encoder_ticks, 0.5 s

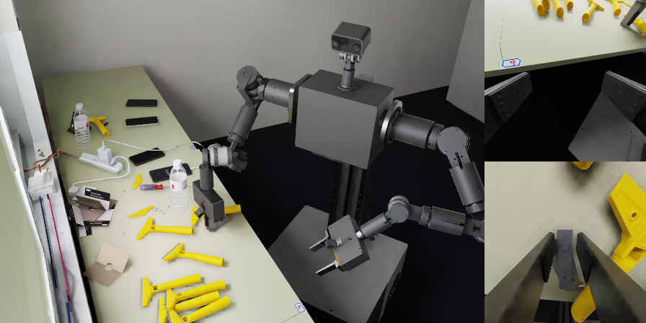R joints 142 -92 57 74 29 -119 -116, 491 -301 15, -1 2 -100, -44 -90 -1, 25. L joints -121 -52 166 -122 -19 47 -38, 494 133 77, 40 -63 -66, -76 -63 14, 86. Torso joints 489. Base. Camera 1604 560 1258, -69 -45 -56, -54 84 0
3665,1002,2701,2896,2380,696,724,25,670,1451,3935,661,1835,2585,1612,86,489,0,0,2048

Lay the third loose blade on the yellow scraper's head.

3665,1002,2701,2895,2380,696,724,9,670,1451,3935,661,1835,2585,1612,85,489,0,0,2048
